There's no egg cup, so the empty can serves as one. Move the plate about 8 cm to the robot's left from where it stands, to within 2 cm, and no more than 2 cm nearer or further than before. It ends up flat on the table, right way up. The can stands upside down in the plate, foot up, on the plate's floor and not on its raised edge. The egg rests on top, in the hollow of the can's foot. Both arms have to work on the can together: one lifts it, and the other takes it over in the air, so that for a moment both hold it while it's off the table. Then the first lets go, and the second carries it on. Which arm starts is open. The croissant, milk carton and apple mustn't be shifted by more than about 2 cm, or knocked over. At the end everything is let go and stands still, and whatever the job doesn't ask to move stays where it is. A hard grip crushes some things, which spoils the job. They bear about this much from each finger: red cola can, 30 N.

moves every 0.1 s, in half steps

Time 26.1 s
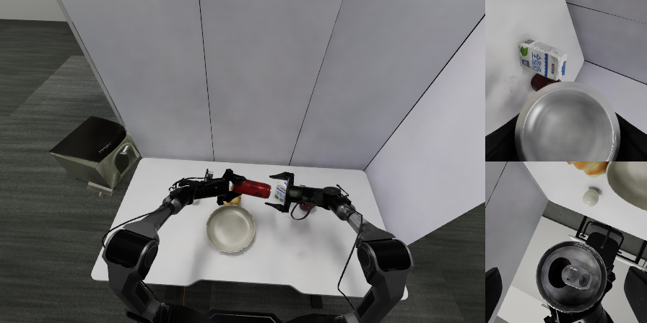C551 R532686366415538536481542411095 L504683369579546540527414544057

R597522489 L462512477513510543500
R579518486 L478520467516512557500
R561516488 L482524467521514567500
R533512490 L484520473525512568500
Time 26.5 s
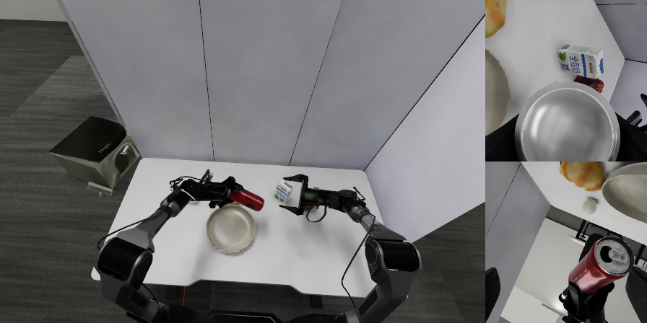C551 R544688365415538536481542411097 L500688361566566536557425533057

R518508493 L482518475527512570500
R508506493 L482516479529512568500
R506506494 L482514479529512568500
R506506496 L483510481531512568500
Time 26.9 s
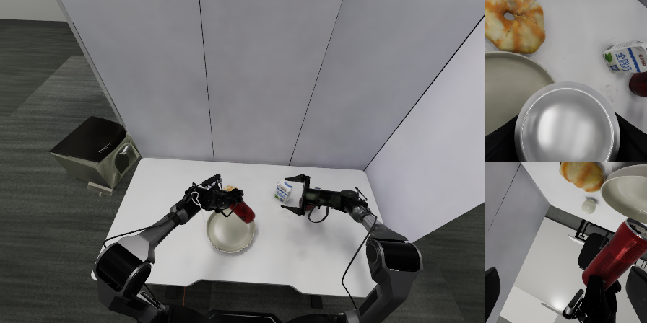C551 R545688364415538536482542411097 L498692355539583540586451516057

R504506496 L484510479529512568500
R504506496 L482512477529512568500
R502504498 L482512475527512568500
L485540481522510557500
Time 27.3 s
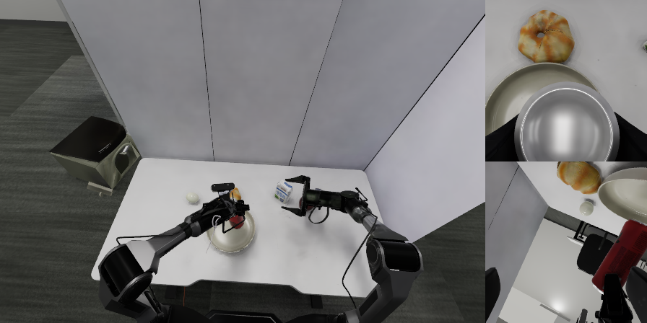C551 R545689364415539535482542411097 L495694350511586550599486501057

L487568485517506543500
L491578493510502525500
L498572498505500512500
L506542504
